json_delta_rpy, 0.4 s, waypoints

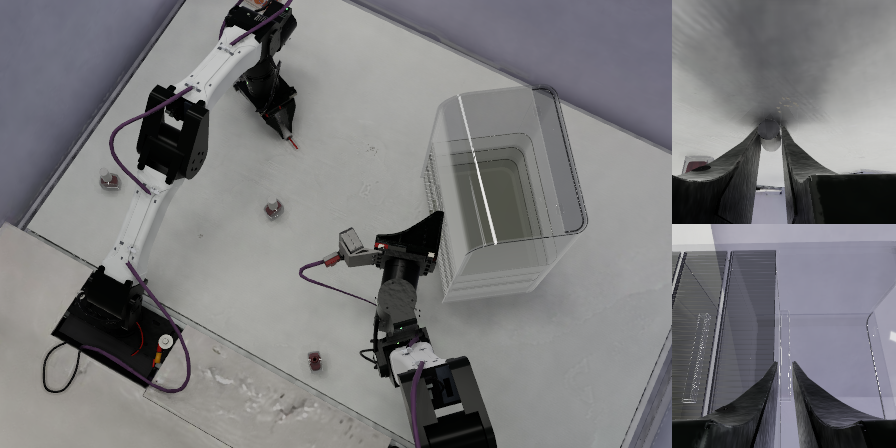R 369 -98 170, 96 30 -2, 2 0 100, 10. L 453 246 12, -11 -18 -98, 89 -45 -2, 15. Camera -108 -178 1449, 29 16 -94, 48 -88 0

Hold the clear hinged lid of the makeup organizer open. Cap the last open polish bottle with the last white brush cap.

{"right": {"position": {"x": -13.7, "y": 18.2, "z": 26.0}, "rotation": {"roll": 7.3, "pitch": 6.1, "yaw": 0.4}, "grip": 0.05}, "left": {"rotation": {"roll": 0.7, "pitch": -0.1, "yaw": 0.1}, "grip": 0.00}}
